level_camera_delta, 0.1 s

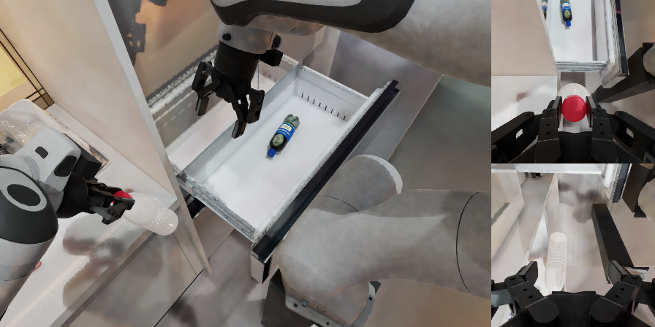R -60 495 411, -31 87 -39, 78 0 -62, 85. L -241 539 270, 33 87 37, 78 -3 -62, 29. Camera 1098, -1 84 54, 100 1 0

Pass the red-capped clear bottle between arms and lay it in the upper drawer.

L541497484518499490471
